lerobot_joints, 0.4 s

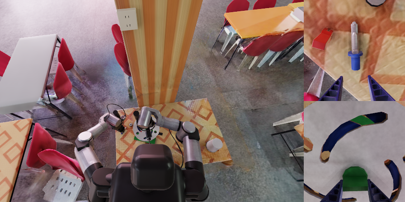R joints -82 -22 56 -87 -67 99 154, 377 34 259, 3 0 -100, -22 98 0, 35. L joints -62 54 -77 -69 84 61 86, 401 281 68, 1 -5 -100, -46 -89 4, 37. Camera 37 -32 1314, 48 2 -88, 0 -100 -2
{"right_j1.pos": -82.1, "right_j2.pos": -21.9, "right_j3.pos": 55.9, "right_j4.pos": -86.9, "right_j5.pos": -66.8, "right_j6.pos": 98.8, "right_j7.pos": 154.3, "right_grip.pos": 33, "left_j1.pos": -62.1, "left_j2.pos": 54.4, "left_j3.pos": -77.0, "left_j4.pos": -69.3, "left_j5.pos": 84.1, "left_j6.pos": 60.5, "left_j7.pos": 86.3, "left_grip.pos": 36}

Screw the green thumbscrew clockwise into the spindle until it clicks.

{"right_j1.pos": -82.4, "right_j2.pos": -21.6, "right_j3.pos": 55.9, "right_j4.pos": -86.0, "right_j5.pos": -67.1, "right_j6.pos": 99.1, "right_j7.pos": 153.9, "right_grip.pos": 46, "left_j1.pos": -62.1, "left_j2.pos": 54.4, "left_j3.pos": -77.0, "left_j4.pos": -69.3, "left_j5.pos": 84.1, "left_j6.pos": 60.5, "left_j7.pos": 86.3, "left_grip.pos": 36}
